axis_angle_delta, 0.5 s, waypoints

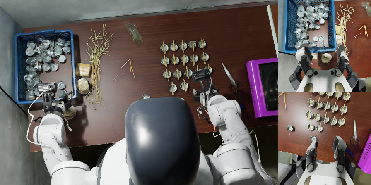R 311 -250 133, 54 13 -83, 21 -98 -2, 53. L 348 338 156, 73 -3 -68, -3 -100 1, 88. Camera 75 36 1562, 17 -2 -99, -11 -99 0

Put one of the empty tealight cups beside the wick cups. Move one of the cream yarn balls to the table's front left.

right position: -3.3 7.4 -8.4; rotation: -0.26 0.96 -0.10 18.5; gripper: 5.2
left position: -9.3 -1.3 -8.5; rotation: 0.02 0.55 0.84 13.5; gripper: 8.7
